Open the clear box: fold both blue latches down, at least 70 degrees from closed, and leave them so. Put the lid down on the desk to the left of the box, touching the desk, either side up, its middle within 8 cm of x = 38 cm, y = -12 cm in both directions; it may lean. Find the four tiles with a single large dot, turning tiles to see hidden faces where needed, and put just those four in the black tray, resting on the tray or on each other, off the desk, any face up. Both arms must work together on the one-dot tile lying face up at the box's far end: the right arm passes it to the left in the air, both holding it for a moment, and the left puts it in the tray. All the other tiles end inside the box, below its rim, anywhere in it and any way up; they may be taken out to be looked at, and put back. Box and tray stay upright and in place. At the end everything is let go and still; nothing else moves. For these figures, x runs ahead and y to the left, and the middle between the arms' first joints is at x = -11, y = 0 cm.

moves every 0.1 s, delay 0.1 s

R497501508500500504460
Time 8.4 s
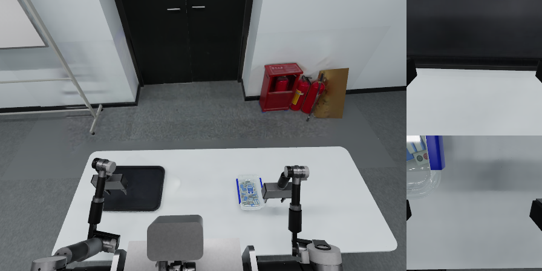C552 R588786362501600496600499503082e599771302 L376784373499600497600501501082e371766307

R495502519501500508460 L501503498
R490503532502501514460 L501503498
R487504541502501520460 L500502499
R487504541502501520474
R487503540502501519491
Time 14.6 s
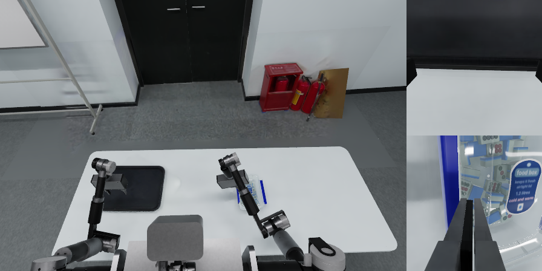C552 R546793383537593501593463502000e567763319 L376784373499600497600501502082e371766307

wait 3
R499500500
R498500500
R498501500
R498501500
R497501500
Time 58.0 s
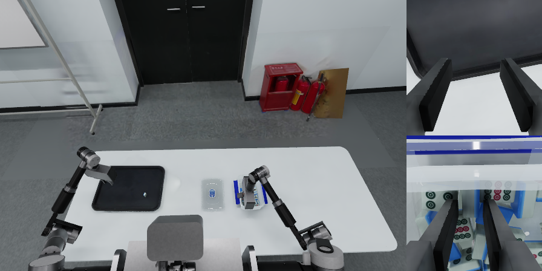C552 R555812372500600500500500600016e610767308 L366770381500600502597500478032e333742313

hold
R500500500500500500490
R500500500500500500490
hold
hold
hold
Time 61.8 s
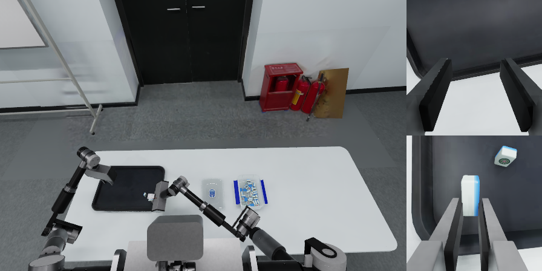C552 R420802371448583519507481598009e537754314 L366770381500600502597500478032e333742313

R491521504
R497514500
R499507500
hold
hold
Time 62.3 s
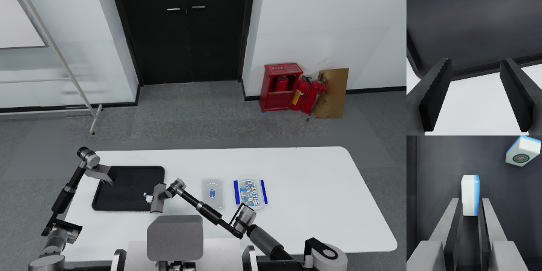C552 R416811372448583519506481598009e534751316 L366770381500600502597500478032e333742313

hold
R500500500500500501540
R500500500500500501540
R500500500500500500540
R500500500500500500532
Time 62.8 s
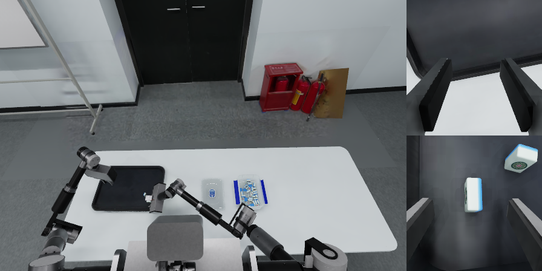C552 R415810372447583520507481598066e534752316 L366770381500600502597500478032e333742313

R500500500500500500515
hold
hold
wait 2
R504489498
R509478496
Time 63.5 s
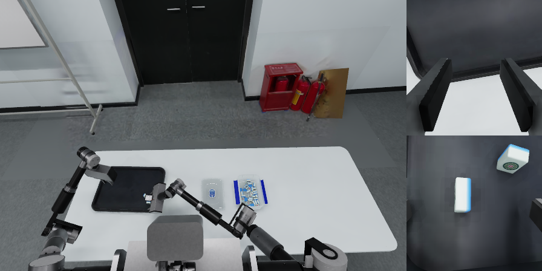C552 R416808371448583519506481598081e536752317 L366770381500600502597500478032e333742313

R513468496
R516463496500501500500
R526462498496509501500e523502514
R536464500493515501500e526502515
R547474507490522500500
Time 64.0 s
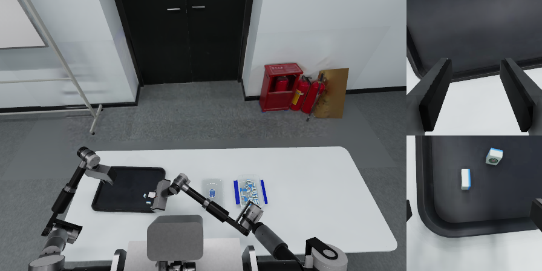C552 R429790369450584520518488598081e544754320 L366770381500600502597500478032e333742313

R552481508487528500500
R555484509486530500500
R554483509485531501500
R554485508485531501500e518503505
R555485508486531501500e518501507
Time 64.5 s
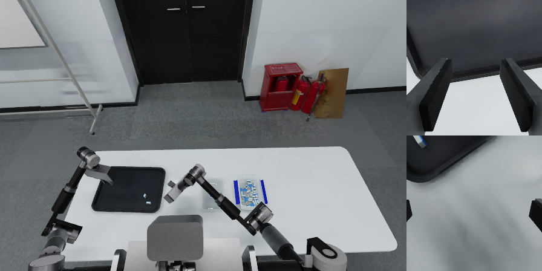C552 R458781374463591520569512572081e553757322 L366770381500600502597500478032e333742313

R557486510487531500500
R556489508486531500500
R557492508487531501500
R560494508488531501500
R561498507489532500500
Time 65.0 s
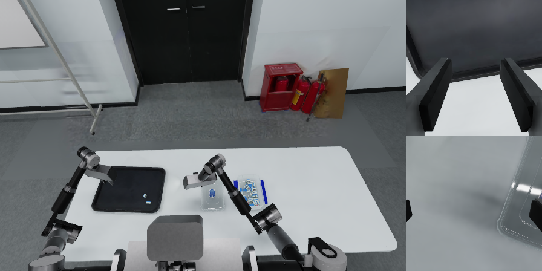C552 R485776379474595516595522522081e560759323 L366770381500600502597500478032e333742313

R560500507490531499500
R560504506491530499500
R560507506492530499500
R560510505493529499500
R561512504493528498500
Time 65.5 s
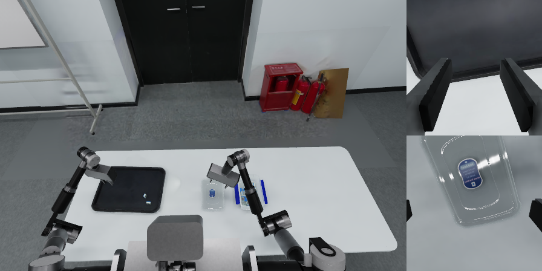C552 R518778383484598511591519462081e569762321 L366770381500600502597500478032e333742313

R561515504494528497500
R561516504494528497500
R561517503494527497500
R561517504495527497500
R557516503495526497500
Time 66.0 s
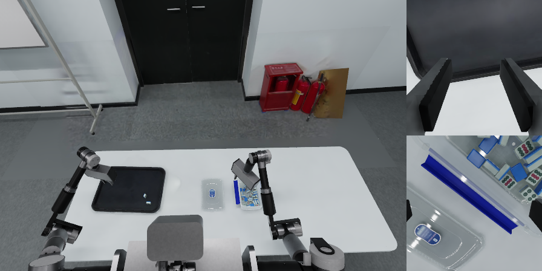C552 R550786387494600506559508420081e580765317 L366770381500600502597500478032e333742313

R556516503495525497500
R541512502496518498500
R527507501497512499500
R513503501499506499500
R503501500
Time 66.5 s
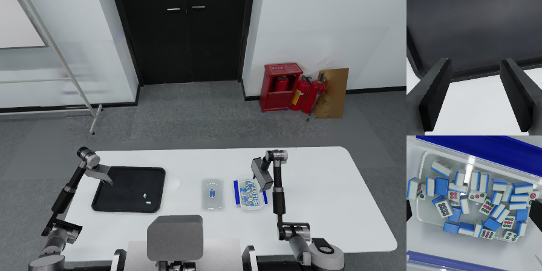C552 R572792389499600499528500404081e587765316 L366770381500600502597500478032e333742313

hold
hold
hold
R500510500500501500460
R499520499500502500460
R498531497499503500460
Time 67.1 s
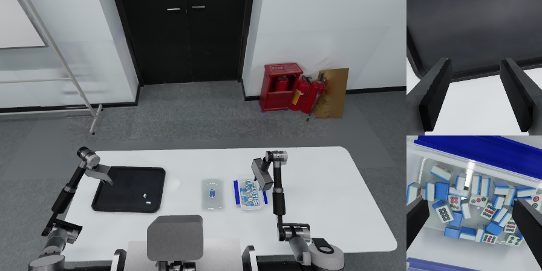C552 R573796389500600500526500403045e587767314 L366770381500600502597500478032e333742313

R497539497499504500460
R498531497500503500474
R499521498500501500493
R499511498
R500502499
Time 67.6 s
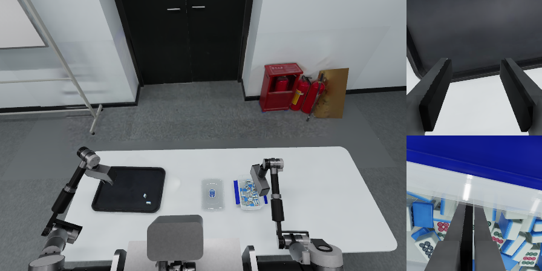C552 R572809388500600500522500402000e586770308 L366770381500600502597500478032e333742313

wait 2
R498503500
R497507499
R498507499
R500505499
R498502497500497500500
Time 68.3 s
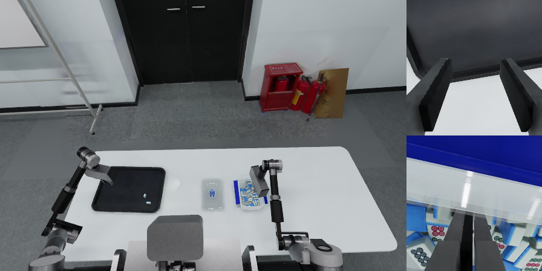C552 R571811388500600500522500402000e586770307 L366770381500600502597500478032e333742313

R496501494500494500500
R496501492500492500500
R495501491499492500500
R497501492499495500500
R497500493500496500500
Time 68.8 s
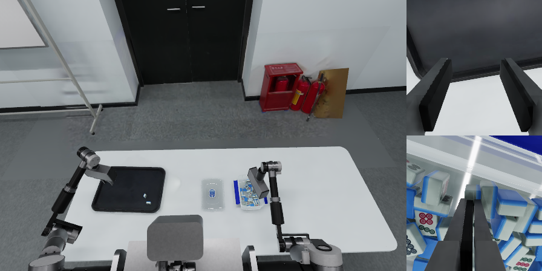C552 R569811385500600501533501406000e586771305 L366770381500600502597500478032e333742313

R497500493500495500500
R498501495499497500500
R499501500
R499501503500499500500
R499500504
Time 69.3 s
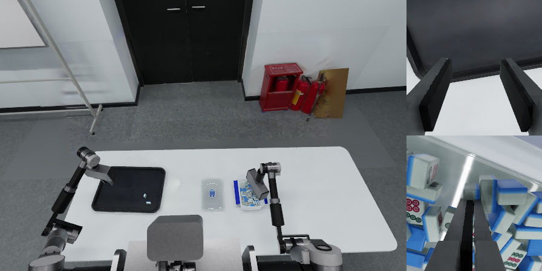C552 R568811384500600500537500407000e587772305 L366770381500600502597500478032e333742313

R500500505
R500500505500499500500
R499500504
R499500503
hold
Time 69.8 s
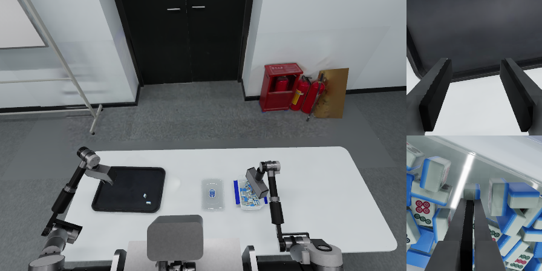C552 R568811386500600500538500408000e587771306 L366770381500600502597500478032e333742313

hold
R500493500
R500486500
R500490501
R500498501
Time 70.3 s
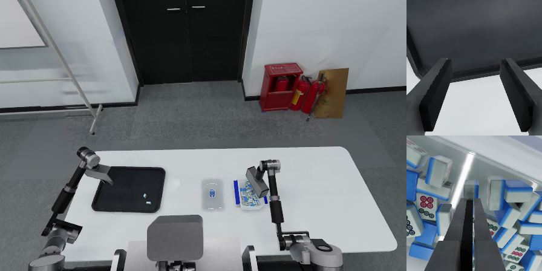C552 R568808386500600500539500408000e587770307 L366770381500600502597500478032e333742313

R500501501
R500502500
R500500500
R500500500
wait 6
R500495500500495500531
R500490500500490500531
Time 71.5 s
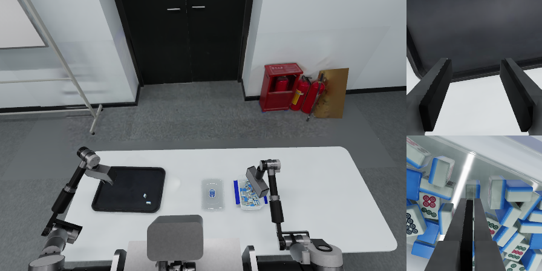C552 R568808386500600499540499408009e587770308 L366770381500600502597500478032e333742313

R501492501500480500512
R502496501500471500500
R503498501500468500500
R503499501500468500500
R503499501501473499500
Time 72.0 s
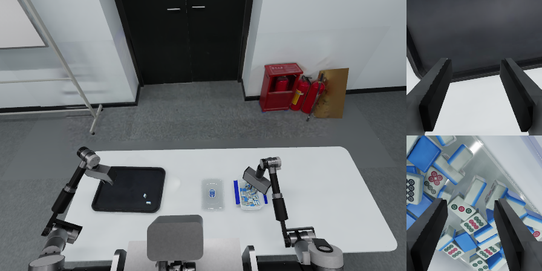C552 R568805386499600499581500442031e595768311 L366770381500600502597500478032e333742313

R502499500501477499500
R501500500500478500500
R502500500500478500500
R502500500500473499500
R502501501500468499500
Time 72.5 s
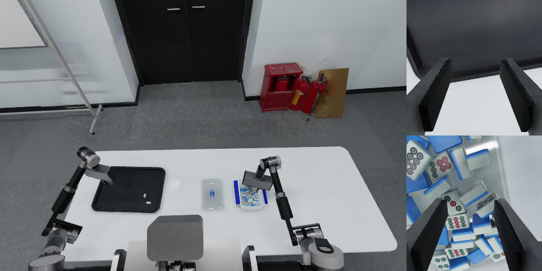C552 R568805386500600500599500486031e602766312 L366770381500600502597500478032e333742313

R503501501500468500500
R503502500500470500500
R502505500500480500500e506498500
R502508501500489499500e501501498
R500506500500495500500
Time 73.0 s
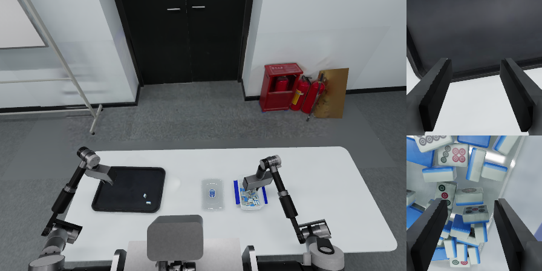C552 R569807387500600500595500531031e608764313 L366770381500600502597500478032e333742313

hold
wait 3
R499501500500499500500
R497503499500498500500
R498505499
R499506499
